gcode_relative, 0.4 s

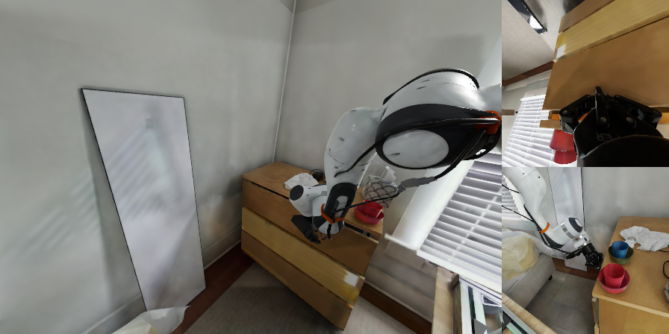R 482 -206 -81, -19 -69 -70, 96 -27 0, 0. Camera 245 522 461, 72 -60 -36, -62 -78 8

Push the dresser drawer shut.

G91 G1 X-9.2 Y30.3 Z12.5
